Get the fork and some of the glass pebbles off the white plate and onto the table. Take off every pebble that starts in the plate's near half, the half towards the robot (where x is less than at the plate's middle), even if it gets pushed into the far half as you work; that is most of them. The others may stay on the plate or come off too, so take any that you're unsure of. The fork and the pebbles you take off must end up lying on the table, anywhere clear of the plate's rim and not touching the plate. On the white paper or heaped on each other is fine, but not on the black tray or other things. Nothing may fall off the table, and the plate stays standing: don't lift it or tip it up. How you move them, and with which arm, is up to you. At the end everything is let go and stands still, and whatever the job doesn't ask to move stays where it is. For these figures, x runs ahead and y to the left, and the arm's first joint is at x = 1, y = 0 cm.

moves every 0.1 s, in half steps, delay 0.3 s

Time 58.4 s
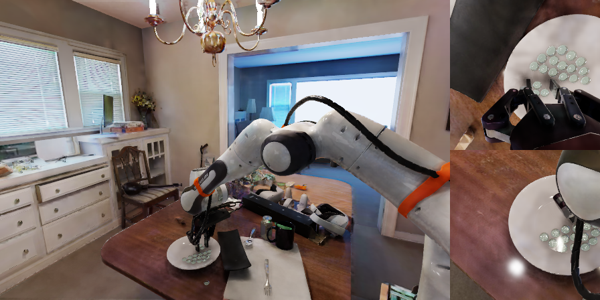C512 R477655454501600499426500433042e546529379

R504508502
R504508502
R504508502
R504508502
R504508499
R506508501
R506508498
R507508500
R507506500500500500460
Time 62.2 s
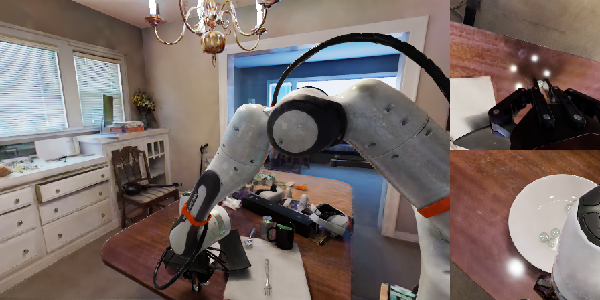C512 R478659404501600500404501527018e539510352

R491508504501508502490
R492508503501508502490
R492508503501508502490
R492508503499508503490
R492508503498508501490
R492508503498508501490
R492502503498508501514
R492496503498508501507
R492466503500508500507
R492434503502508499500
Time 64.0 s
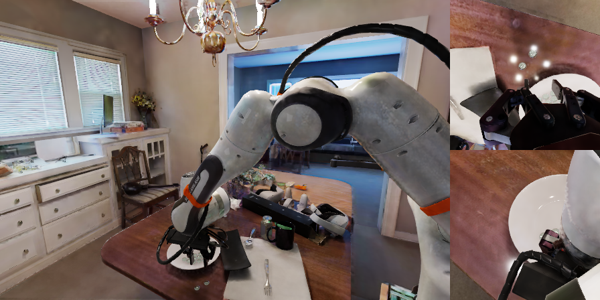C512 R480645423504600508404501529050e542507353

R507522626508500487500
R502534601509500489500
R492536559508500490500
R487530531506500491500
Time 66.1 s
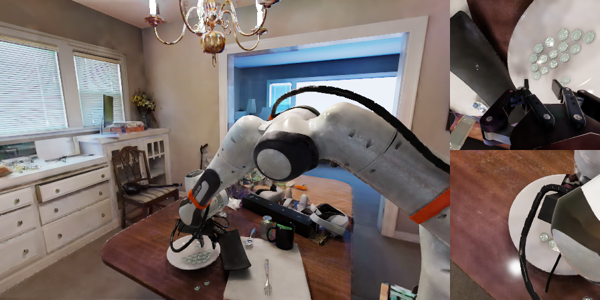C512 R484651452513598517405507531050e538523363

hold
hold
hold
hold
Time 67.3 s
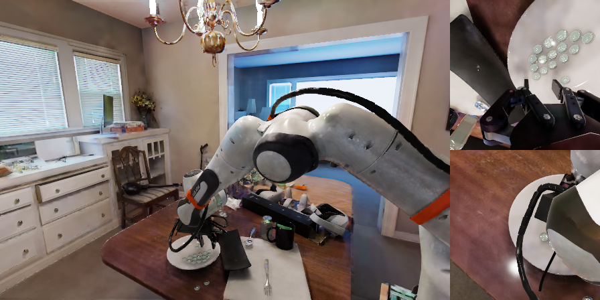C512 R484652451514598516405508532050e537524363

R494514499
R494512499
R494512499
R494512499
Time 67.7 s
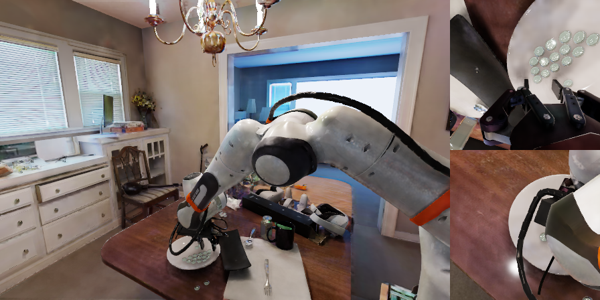C512 R485654451515597516406509532050e537525363

R494512499
R494512499
R494512499
R494512499
R496512498
R499512498
R501510497
R503510498
R503510498
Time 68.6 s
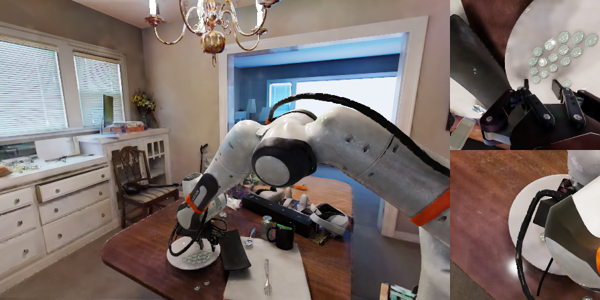C512 R484655451514598517405508531050e537525363

R503508498499500503460
R503506498499500503460
R505506497499500503460
R505504497498500501464
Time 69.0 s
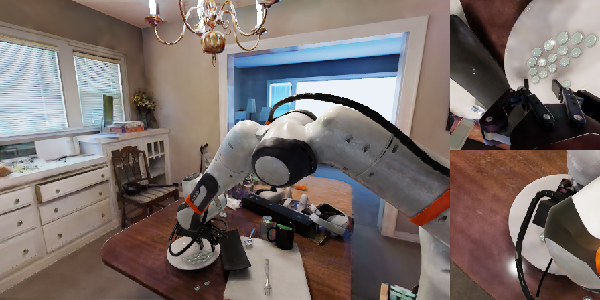C512 R483655451514597517405508531047e537525363

R505504497498500501475
R505502497498500501483
R503478493497500502483
R502452489497498502483
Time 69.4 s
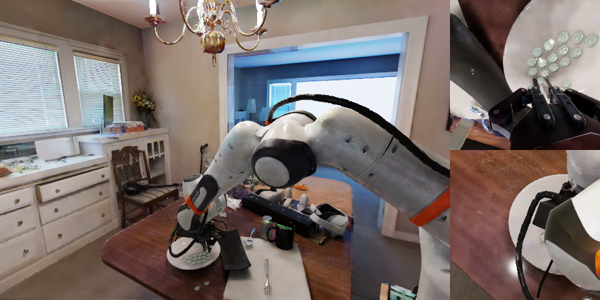C512 R483655451514597518405508531017e537526363

R487434443492494506490
R473416395487492506490
R463422345483488507490
R461432313481486508490
R466454300480486506490
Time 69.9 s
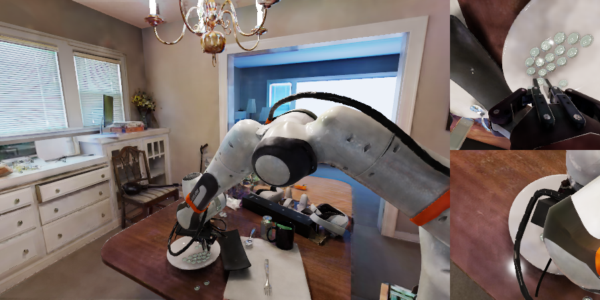C512 R481652449512598518405506530017e537522361

R471468301481486508490
R480498327482488510490
R486524354482488510490
R501542407484490511490
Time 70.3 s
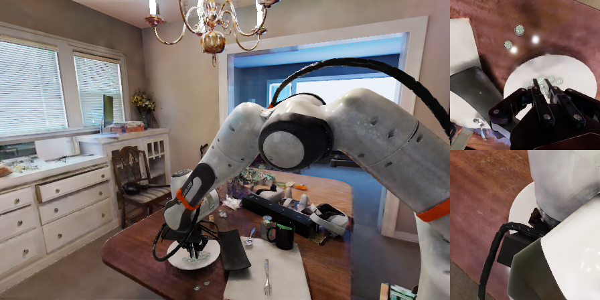C512 R471647423508599511403505522017e538514353

R510554452484488511490
R513542486488490508490
R512532504493494507490
R506516505496496505490
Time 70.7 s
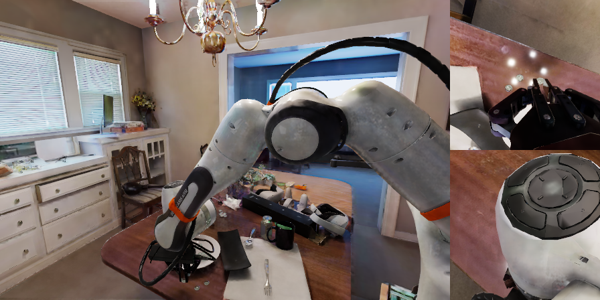C512 R468654404503600503401503517017e537512349

R498504501496496505490
R497502495498496504490
R497506495498496504490
R498508497497496502490
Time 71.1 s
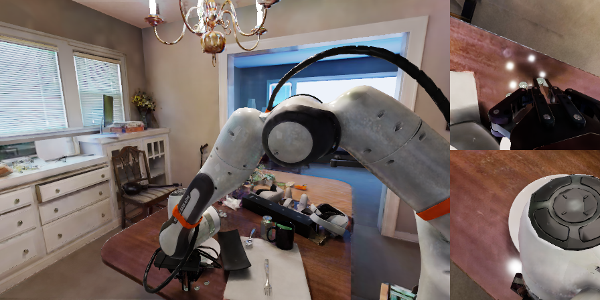C512 R469658405502600501401502516017e537514352

R499512496
R499512496
R499512496
R499512496
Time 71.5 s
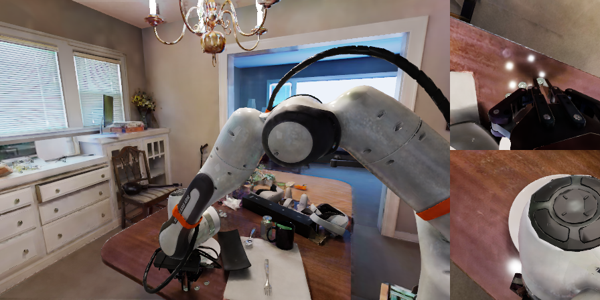C512 R469658405501600502401501515017e537514352

R499512496
R499512496
R499512496
R499512496
R499512496
R499504496497496502514
R499496496497496502507
R499466496497496502507
R499434498
R506406533497496502506
R518388565497496502506
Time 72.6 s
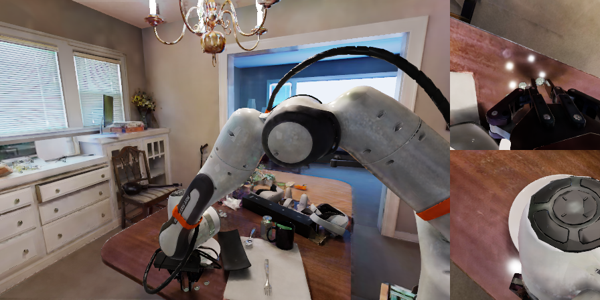C512 R469659405502600501401501515024e538513352

R539404602494496499500
R550428628493496497500
R555458642495496496500
R551478647495494496500
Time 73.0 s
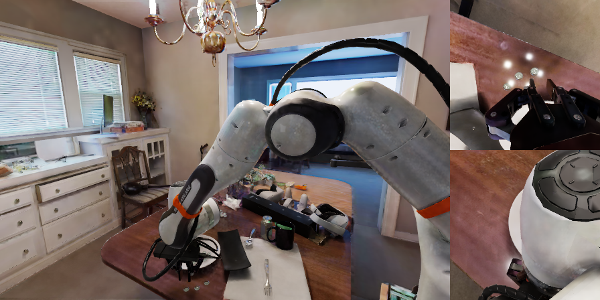C512 R469649412499600502401499516030e540511354

R544494645498494497500
R536508643498494497500
R524526615498494497500
R516540589497492495500
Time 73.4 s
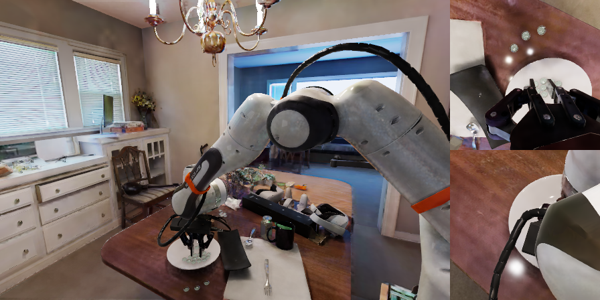C512 R477644434499600501401499517030e544511363

R501540550496492498500
R492534523496492498500
R489518505496494498500
R490502500497494499500
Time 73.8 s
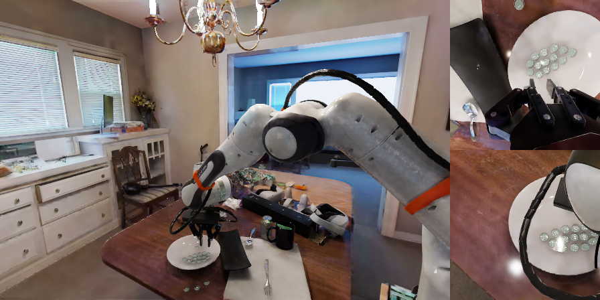C512 R482649450500600501401500516030e544519371

R492490498497496499500
R496484501
R497484499
R499486498
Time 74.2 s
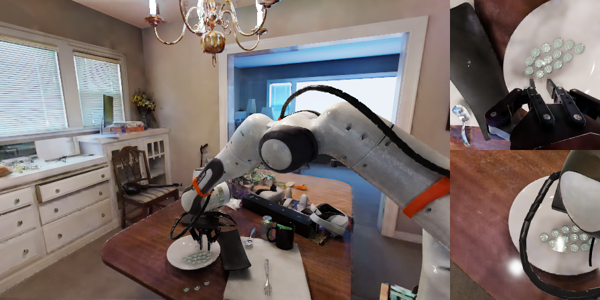C512 R481654451501600501401501515030e543523373

R501486497
R501486497494496499500
R501486497494496499500
R501486497
R502488499
R502488499
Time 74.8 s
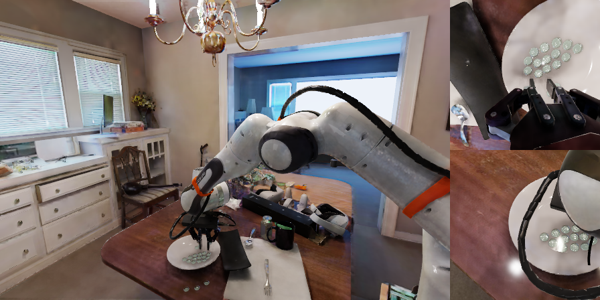C512 R480653451501600501401500515030e543523373

R502490499
R502490499
R502492499
R501492497
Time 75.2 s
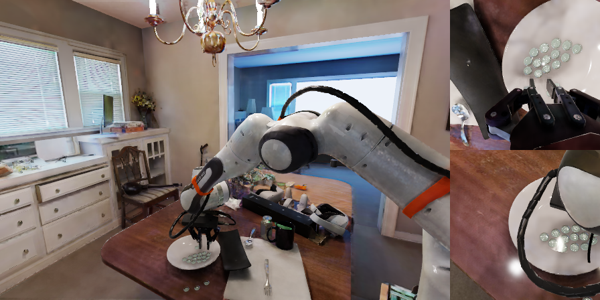C512 R480653451501600500401501515030e544523373

R502492499
R502492499
R502492499
R501492497
R501492497
R501492497
R501492497
R502492499
R502492499
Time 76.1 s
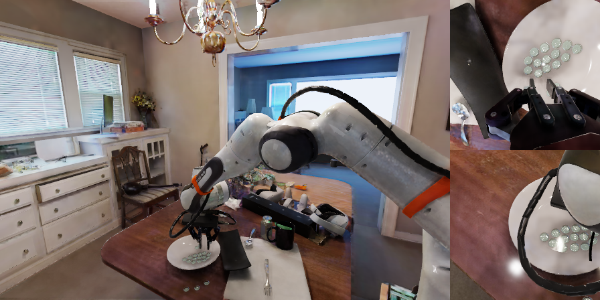C512 R480652451501600500401501515030e544524373

R501498497
R501504497501498502500
R501508497
R501510497
R500508500
R498506501
R501504487
R502504472
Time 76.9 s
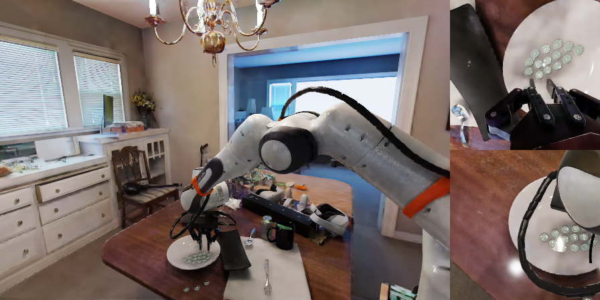C512 R481654450502600499401502514030e543524373

R503504473
R506500477
R507496485
R508496487
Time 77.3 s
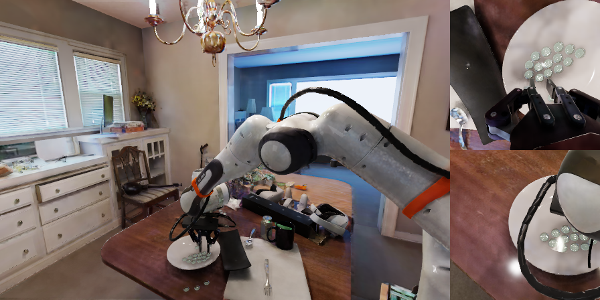C512 R480656448501600499401501514030e543524373

R511500488
R511506488
R511506488
R511506488
R511506488
R511506488
R511506488
R513506486
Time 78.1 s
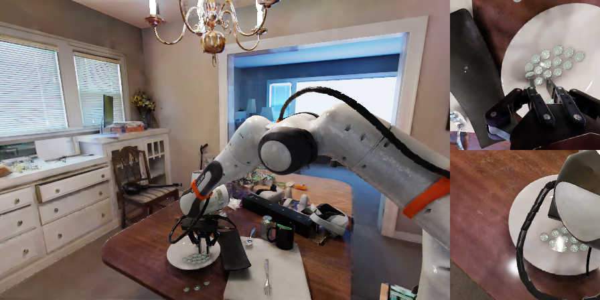C512 R480656448501600500401501513030e543524373

R513506486
R513506486
R509502492500500500470
R505500494500500500470
R505498494500500500473
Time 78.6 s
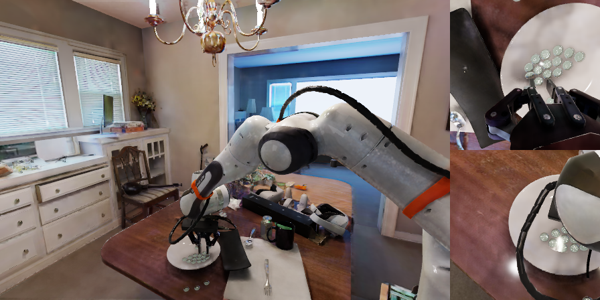C512 R480656448500600500401500513030e543524373

R505498494500500500482
R506474491500500500482
R506450488500500500482
R517428444
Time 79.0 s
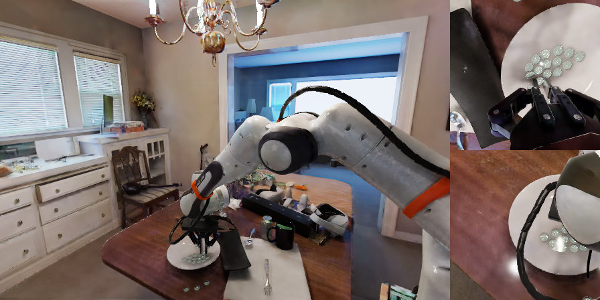C512 R480656448500600500401500513018e543523372

R530412399
R545420354
R557432326
R570454313
R577470313
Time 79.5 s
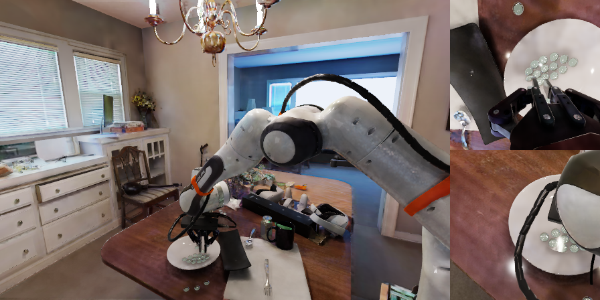C512 R480649440499600500401500512018e544516368

R575498338
R570522362
R553540415
R534552454
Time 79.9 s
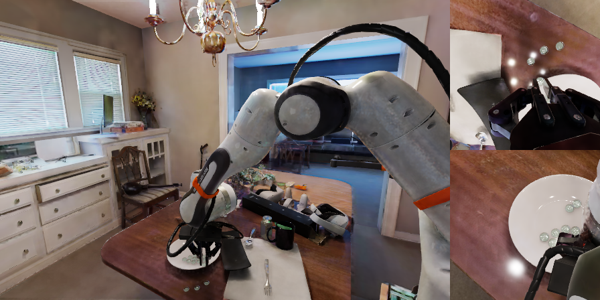C512 R485647413501600499401501512018e546503357

R520540486501506502490
R509532503502506503490
R501520509
R496512508
